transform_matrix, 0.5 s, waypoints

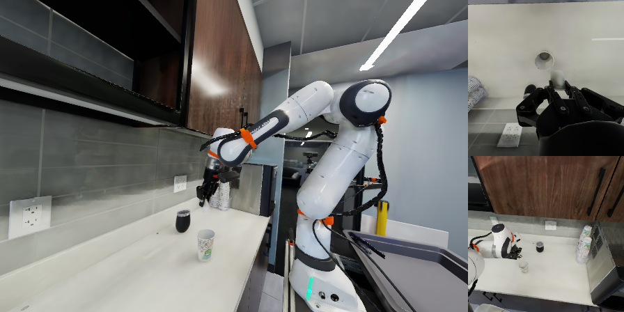R 442 74 279, 25 -2 -97, 6 100 -1, 33. Camera 106 576 505, 38 -92 -1, -92 -38 8
matrix: -0.968 0.055 0.245 0.442 0.052 0.998 -0.021 0.074 -0.246 -0.008 -0.969 0.279; gripper: 0.033

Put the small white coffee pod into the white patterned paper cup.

matrix: -0.982 0.022 0.186 0.444 0.021 1.000 -0.006 0.041 -0.186 -0.002 -0.983 0.207; gripper: 0.019
